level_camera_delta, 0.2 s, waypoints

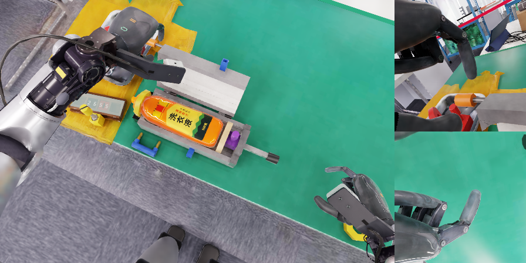R 315 626 47, -60 73 33, 48 0 88, 65, tips 45 104 135, 55 144 151, 32 95 72, 10 104 72, -13 111 70. L -105 559 384, 14 94 30, -44 33 -84, 40, tips 42 -124 113, 45 -135 150, 18 -97 70, -3 -104 71, -18 -108 68. Camera 759, 0 96 28, 100 0 0

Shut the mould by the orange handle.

R500500500500500500505t500501500i500500500 L471506533501494498505t500500500i500500500r500500500
